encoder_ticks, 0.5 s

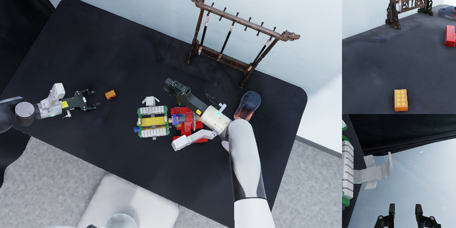R joints 77 30 -98 -55 -11 -52 -20, 556 36 291, 17 99 1, 17 -3 99, 32. L joints -45 74 93 -84 -67 -20 -15, 440 328 38, 70 -51 -50, -59 -81 -1, 47. Camera 321 -96 1029, 21 11 -97, 48 -88 0
2929,2393,927,1417,1925,1459,1817,32,1535,2886,3110,1091,1280,1825,1879,47

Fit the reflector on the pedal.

2929,2393,927,1417,1925,1459,1817,32,1510,2801,3097,1144,1274,1876,1891,49
